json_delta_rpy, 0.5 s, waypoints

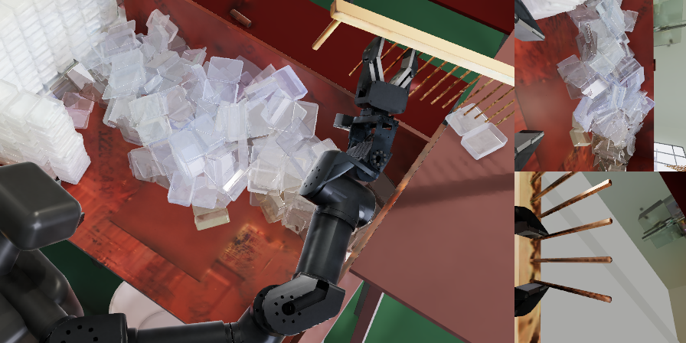R 751 -232 608, 76 38 52, -61 67 41, 61. L 248 233 152, 94 -14 -31, -15 -99 -1, 107. Camera -42 -631 1457, 41 38 -83, 69 -73 0

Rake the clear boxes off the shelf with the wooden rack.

{"right": {"position": {"x": 3.2, "y": -1.5, "z": -26.6}, "rotation": {"roll": 0.3, "pitch": 0.2, "yaw": -0.2}, "grip": 0.18}}
